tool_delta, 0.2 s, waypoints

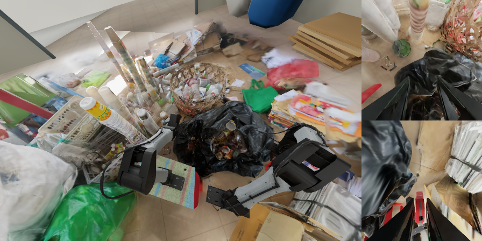R 448 707 89, -4 91 -40, 61 -30 -74, 24. L -137 690 310, -10 89 45, 78 -21 59, 55. Camera 966, -12 87 49, 99 14 0

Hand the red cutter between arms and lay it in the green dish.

R468434444506508503486 L463516475480502537501
